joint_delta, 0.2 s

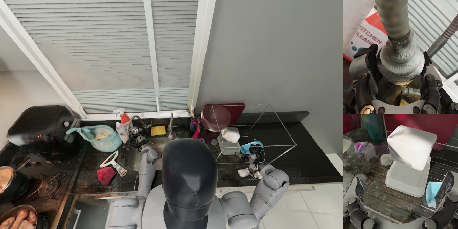R joints -95 -69 150 -119 -14 -47 73, 357 -453 188, 90 35 -27, 37 -93 2, 121. L joints 74 -93 -83 -88 47 22 31, 569 308 147, 84 49 23, 22 -70 68, 62. Camera -51 41 1078, 63 -2 -77, -4 -100 -1

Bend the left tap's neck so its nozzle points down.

L531536516439526561419459
